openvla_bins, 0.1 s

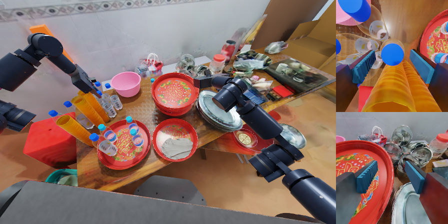R 196 -206 700, -21 -36 91, 97 -22 14, 44. L -427 -114 696, 21 49 85, 54 66 -52, 57. Base. Head 7 53. Camera 715, 0 -61 -79

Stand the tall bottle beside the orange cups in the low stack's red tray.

128 128 128 128 128 128 121 128 128 128 128 128 128 139 128 128 128 128 128
